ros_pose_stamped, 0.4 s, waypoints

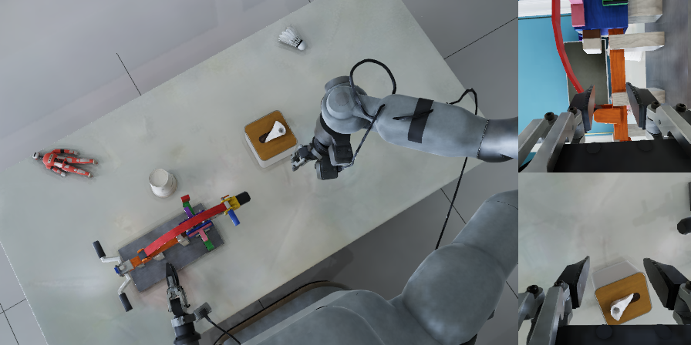R 361 -247 191, 0 24 -97, 28 93 23, 59. L 313 167 92, 98 -21 0, 0 -1 -100, 34. Camera 143 0 1365, 21 -12 -97, -48 -88 0
right_pose: {position: {x: 0.3611, y: -0.2469, z: 0.1911}, orientation: {x: -0.143, y: -0.982, z: -0.120, w: 0.016}}
right_gripper: {position: 0.0593}
left_pose: {position: {x: 0.3126, y: 0.1672, z: 0.0915}, orientation: {x: -0.446, y: 0.548, z: -0.554, w: 0.440}}
left_gripper: {position: 0.0338}

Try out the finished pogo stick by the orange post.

right_pose: {position: {x: 0.3617, y: -0.2471, z: 0.1916}, orientation: {x: -0.144, y: -0.982, z: -0.119, w: 0.017}}
right_gripper: {position: 0.0599}
left_pose: {position: {x: 0.3085, y: 0.1803, z: 0.1065}, orientation: {x: -0.411, y: 0.575, z: -0.577, w: 0.409}}
left_gripper: {position: 0.0604}
